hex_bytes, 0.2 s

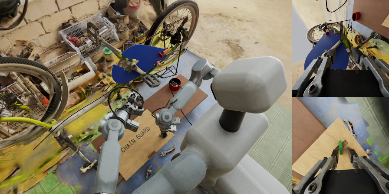R 113 1260 491, -1 100 -1, 8 -1 -100, 28. L -54 840 571, 28 35 89, -31 91 -26, 49. Camera 1436, 0 84 55, 100 0 0

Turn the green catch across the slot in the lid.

7FA7EB80680B80C812FFF80080080080080080081E
